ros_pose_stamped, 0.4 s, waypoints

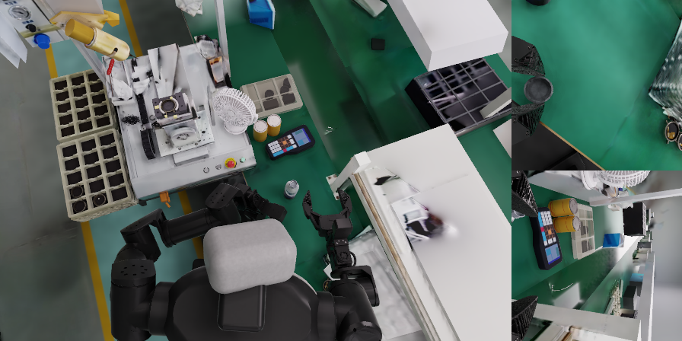R 373 -229 222, 95 13 -28, 14 -99 1, 92. L 271 -80 43, -22 -44 -87, -90 44 1, 33. Camera 51 -18 1293, 33 1 -95, 6 -100 1
right_pose: {position: {x: 0.3734, y: -0.2290, z: 0.2223}, orientation: {x: -0.798, y: -0.058, z: -0.598, w: 0.039}}
right_gripper: {position: 0.0924}
left_pose: {position: {x: 0.2706, y: -0.0800, z: 0.0434}, orientation: {x: 0.515, y: -0.819, z: 0.131, w: 0.218}}
left_gripper: {position: 0.0327}

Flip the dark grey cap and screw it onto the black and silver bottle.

right_pose: {position: {x: 0.3714, y: -0.2249, z: 0.2284}, orientation: {x: -0.789, y: -0.078, z: -0.609, w: 0.036}}
left_pose: {position: {x: 0.2756, y: -0.0752, z: 0.1368}, orientation: {x: 0.490, y: -0.771, z: 0.220, w: 0.342}}
left_gripper: {position: 0.0200}
